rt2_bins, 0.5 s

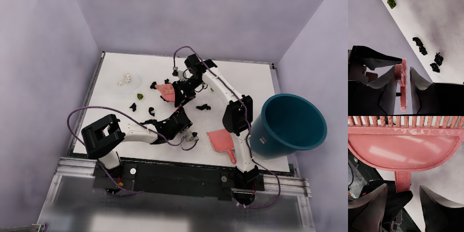R 329 23 138, -19 59 -78, 55 -59 -59, 47. L 303 11 118, 78 -38 -50, -26 52 -81, 16. Camera -161 19 947, 46 3 -89, 8 -100 1

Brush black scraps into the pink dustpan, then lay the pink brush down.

0 128 128 128 128 128 128 246 128 128 128 128 129 128 255
